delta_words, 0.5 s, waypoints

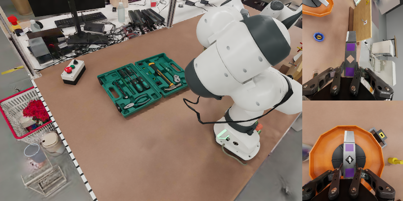R 683 656 1068, -4 96 26, 83 -11 54, 44. L 560 509 697, 65 73 -20, 58 -65 -49, 44. Camera 757, 6 76 64, 100 -8 0

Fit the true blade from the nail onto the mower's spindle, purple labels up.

R down 13 away 1 tipaway 0 close 40 L right 0 close 41
